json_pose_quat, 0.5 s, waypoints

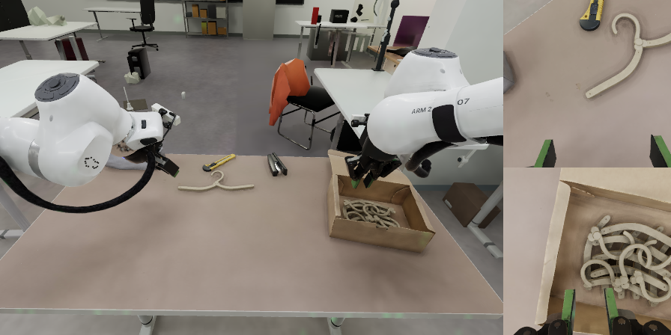R 434 -305 149, 17 1 -99, 5 -100 0, 25. L 482 232 148, 50 -19 -84, -51 -86 -10, 82. Camera -75 4 577, 80 -2 -60, 0 -100 3
{"right": {"position": [0.434, -0.305, 0.149], "rotation": [0.003, -0.996, -0.027, -0.085], "gripper": 0.025}, "left": {"position": [0.482, 0.232, 0.148], "rotation": [0.024, 0.922, -0.267, 0.280], "gripper": 0.082}}

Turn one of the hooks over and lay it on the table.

{"right": {"position": [0.414, -0.353, 0.149], "rotation": [-0.001, -0.994, 0.109, -0.003], "gripper": 0.020}}
